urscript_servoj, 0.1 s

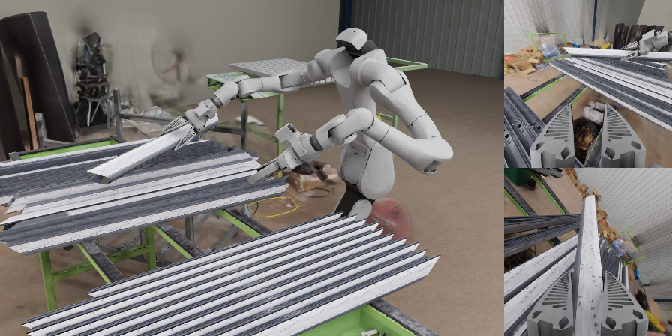R joints -81 -70 6 -124 11 -41 22, 626 -366 326, 83 9 -56, 52 -49 70, 75. L joints 95 45 -32 -146 -48 64 -30, 445 174 342, 60 -57 -56, -67 -74 4, 77. Camera 1019 1682 955, -33 -88 -34, -94 35 0
servoj([-1.4143, -1.2223, 0.0992, -2.1701, 0.1946, -0.7218, 0.3789]) # right
rq_move(95) # right
servoj([1.6631, 0.7814, -0.5660, -2.5434, -0.8328, 1.1120, -0.5180]) # left
rq_move(92) # left

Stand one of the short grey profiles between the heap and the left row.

servoj([-1.3555, -1.2185, -0.0387, -2.1852, 0.0556, -0.5744, 0.3477]) # right
rq_move(182) # right
servoj([1.2312, 1.0646, -0.2354, -2.3414, -0.9679, 1.1057, -0.5124]) # left
rq_move(88) # left
